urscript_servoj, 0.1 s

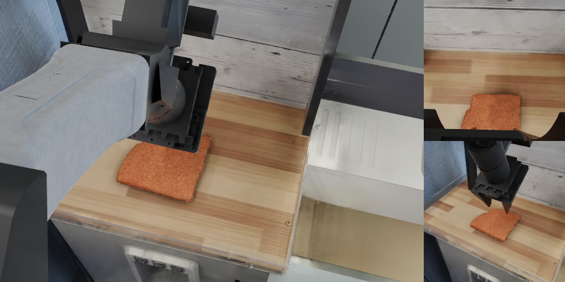R joints 3 82 47 -26 0 2, 299 16 64, 49 2 -87, 2 -100 -2, 50. Camera -8 -124 610, 50 13 -85, 26 -97 0
servoj([0.0513, 1.4263, 0.8182, -0.4483, 0.0059, 0.0355])
rq_move(83)

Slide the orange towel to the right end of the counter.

servoj([0.0663, 1.4041, 0.7935, -0.4569, 0.0319, 0.0604])
